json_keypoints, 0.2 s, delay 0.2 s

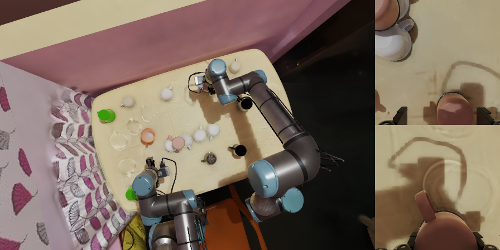R 677 -81 48, 0 0 -100, 99 -14 0, 69. L 329 344 117, 0 0 -100, -100 7 0, 87. Camera 453 134 1162, 4 -3 -100, -32 -95 1
{"right": {"points": [677.4, -80.8, 167.5, 633.1, -74.4, 47.5, 721.7, -87.2, 47.5]}, "left": {"points": [329.1, 343.9, 237.2, 275.9, 348.1, 117.2, 382.4, 340.4, 117.2]}}

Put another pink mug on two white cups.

{"right": {"points": [529.5, -24.1, 215.1, 501.8, -35.3, 95.2, 556.6, -13.3, 95.0]}, "left": {"points": [299.7, 389.2, 210.4, 249.4, 370.7, 90.3, 350.1, 408.3, 90.4]}}
